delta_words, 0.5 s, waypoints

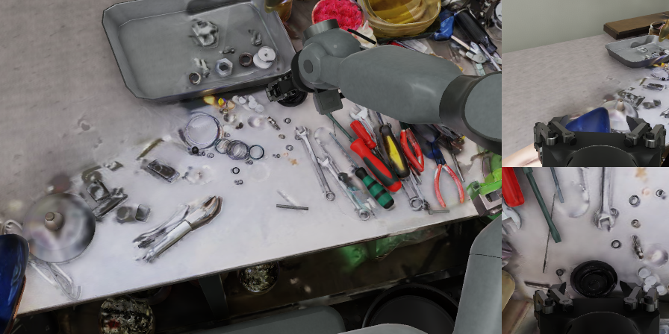R 84 1153 599, -13 94 32, -93 0 -37, 83. L -477 913 112, 13 56 82, 99 2 -17, 89. Camera 1166, 0 94 35, 100 0 0

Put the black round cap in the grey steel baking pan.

R down 3 near 1 tipaway 0 open 1
